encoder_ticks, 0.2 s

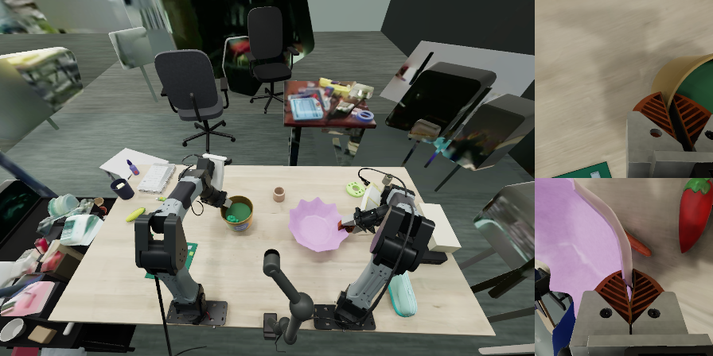R joints -29 106 77 -81 -37 -29, 283 -277 98, 5 66 -75, -10 -74 -67, 5. L joints -1 98 79 -56 12 18, 372 199 120, 25 -22 -94, -38 -92 11, 6. Camera -130 -7 877, 66 3 -75, 3 -100 -1
1717,3258,2925,1132,1625,1719,5,2035,3166,2947,1410,2189,2255,6

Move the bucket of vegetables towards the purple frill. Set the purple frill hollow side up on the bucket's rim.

1717,3258,2925,1132,1625,1719,0,1962,3092,2858,1452,2166,2155,0
